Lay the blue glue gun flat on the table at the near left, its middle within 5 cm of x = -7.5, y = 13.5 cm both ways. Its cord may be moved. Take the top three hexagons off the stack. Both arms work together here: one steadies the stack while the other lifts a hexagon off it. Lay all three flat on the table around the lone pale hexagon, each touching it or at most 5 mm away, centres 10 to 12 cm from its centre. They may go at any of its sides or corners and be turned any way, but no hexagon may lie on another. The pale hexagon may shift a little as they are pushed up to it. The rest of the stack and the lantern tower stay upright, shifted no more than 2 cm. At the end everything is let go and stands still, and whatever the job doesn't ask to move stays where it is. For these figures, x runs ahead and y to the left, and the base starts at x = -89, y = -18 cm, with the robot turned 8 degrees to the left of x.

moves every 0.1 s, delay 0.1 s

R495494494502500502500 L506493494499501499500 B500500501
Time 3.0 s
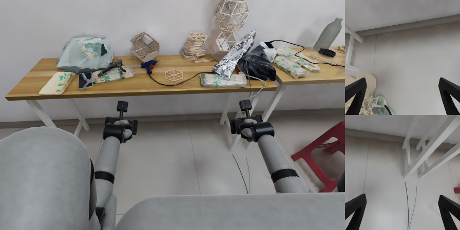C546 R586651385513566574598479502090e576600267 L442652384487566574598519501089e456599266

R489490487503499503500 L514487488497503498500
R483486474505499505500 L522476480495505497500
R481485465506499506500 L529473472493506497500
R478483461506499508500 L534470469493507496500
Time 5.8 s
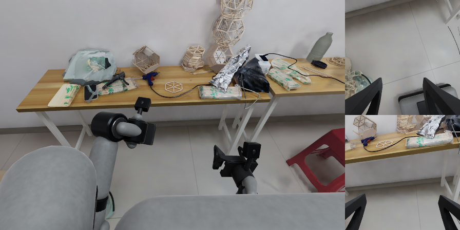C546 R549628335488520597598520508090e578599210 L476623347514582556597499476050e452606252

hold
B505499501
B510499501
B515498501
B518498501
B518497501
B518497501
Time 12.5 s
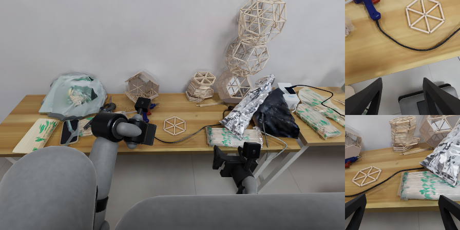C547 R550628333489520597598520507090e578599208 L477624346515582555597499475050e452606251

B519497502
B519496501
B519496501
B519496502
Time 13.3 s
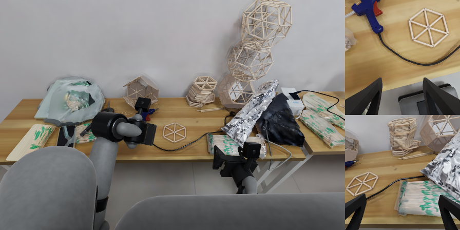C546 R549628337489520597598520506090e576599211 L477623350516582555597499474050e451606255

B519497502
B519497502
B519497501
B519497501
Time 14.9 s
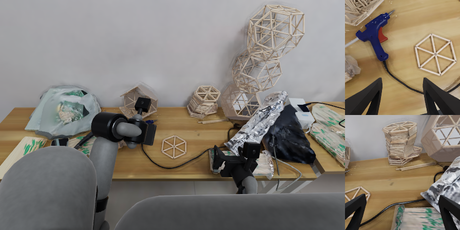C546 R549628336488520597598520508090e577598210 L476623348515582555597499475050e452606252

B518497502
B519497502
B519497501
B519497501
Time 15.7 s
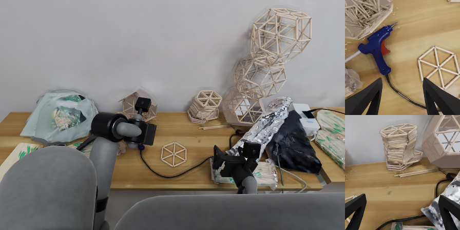C546 R549630336488520597598520508090e579601210 L477625347514582555597499476050e453608252

hold
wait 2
L497505503501496501500
L494510505501492501500
L493518507500487499500
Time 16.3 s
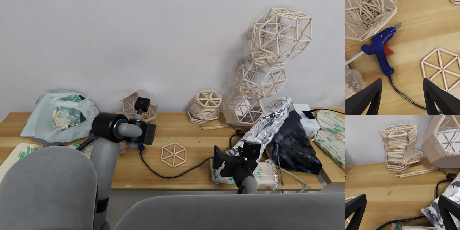C546 R549630336488520597598520508090e579601210 L475626348511581557598501480050e455608252

L490526509499484499500
L490527510499483499500
L491523509500485499500
L495517507500489498500
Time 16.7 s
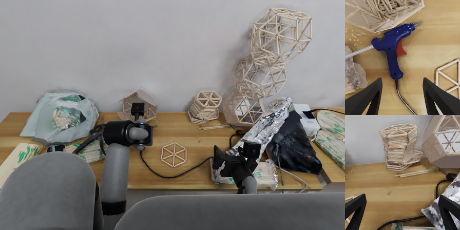C546 R549630336488520597598520508090e579601210 L470636352497581558600501504050e467611250

L496514504500491499500
L495512504500491499500
L496512504500493499500
L496509503500494499500
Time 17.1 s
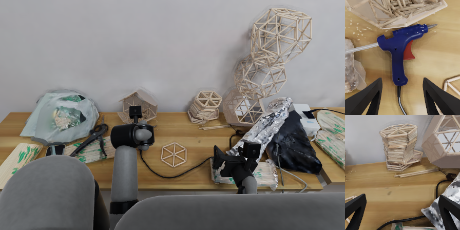C546 R549630336488520597598520508090e579601210 L468640354492581558599500514050e475612251

L496507502500495500500e521499501
L497506502500496500500e520499501
L500506501500496499500
Re500499500 L501503501e504499501
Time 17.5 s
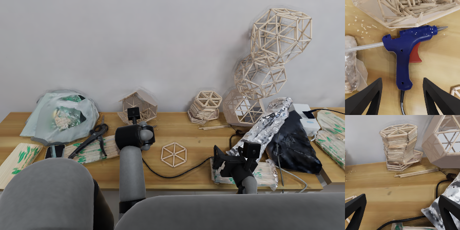C546 R549630336488520597598520508090e579601210 L466643355488581557598500520050e481612251

Re500499500 L500502500e497499500
L499504501500498500500
Re500499500 L497504500e499499501
L496504501499497500500
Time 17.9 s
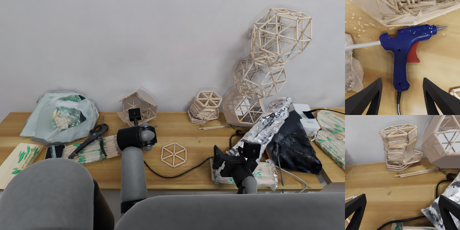C546 R549630336488520597598520508090e579601210 L467645355487581557598500522050e481612251

L496503501
L498502501
L498499502
L498499501
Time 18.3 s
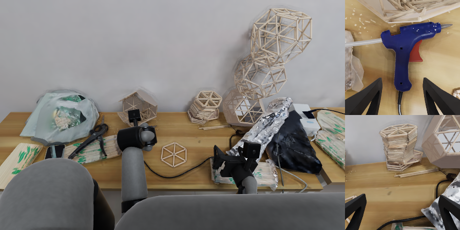C546 R549630336488520597598520508090e579601210 L466646355486582556597500524050e482612252

L498499501
L498499501
hold
hold
hold
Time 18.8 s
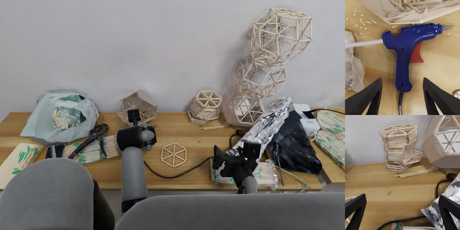C546 R549630336488520597598520508090e579601210 L466646355486582556597500524050e482612252

hold
L499508504
L498516509
L498520507
L499518506
L499516503
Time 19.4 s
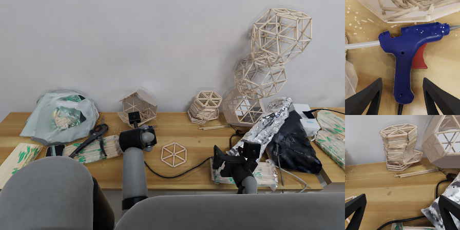C546 R549630336488520597598520508090e579601210 L465652358486582556597500525050e481612253

L499515500e503499498
L499508499500501500460e504499498
L500503499500500500460
L500501498500500500466
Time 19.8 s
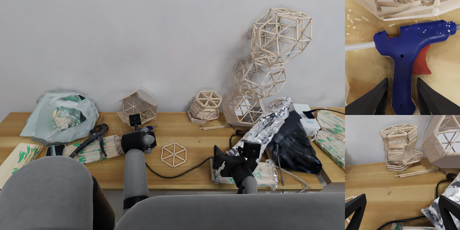C546 R549630336488520597598520508090e579601210 L465656359486581556597499524032e482612254

L499501498500500500472
L499501498500500501472
L500501498499500500472
L500497490500506498490
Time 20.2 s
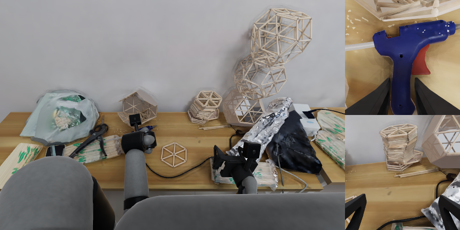C546 R549630336488520597598520508090e579601210 L465656359486581557597499525029e481612253

L500492483502511495490
L499487478503513491490
L497483481504512489490e478500475
L496477487505508486490e487499483
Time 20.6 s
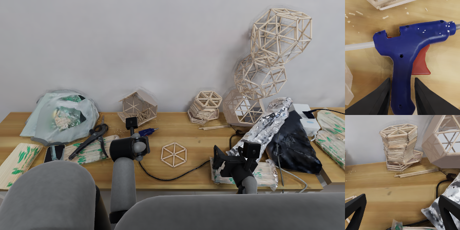C546 R549630336488520597598520508090e579601210 L465652352506579561599486508029e474613245

L497474492505504484490
L501474495504503484490
L505474496505503484490
L519480498504502488490
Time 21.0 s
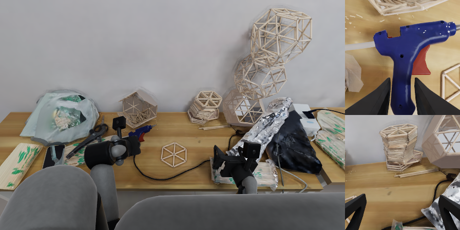C546 R549630336488520597598520508090e579601210 L464645350523573565594467503029e472613241

L528486499503501493490
L528489500502501495490
L517495502499499504490e501499501
L513501503497498511490e498499505
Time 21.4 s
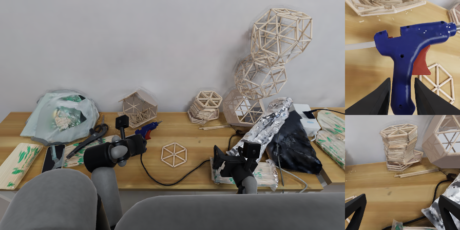C546 R549630336488520597598520508090e579601210 L472642349526570566592462504029e476613240

L514504504496499515490
L507504507496498516490
L504500507498499510490
L503498506499499508490
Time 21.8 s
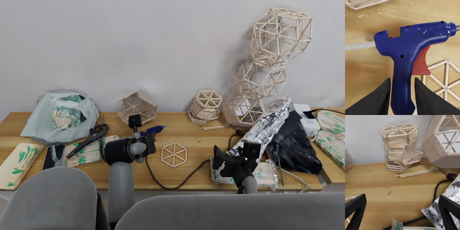C546 R549630336488520597598520508090e579601210 L476644350512578562598480507029e477613242

L504500505498499510490
L507501506497499510490e515498510
L504499505498499507490e517498509
L506498505499499505490
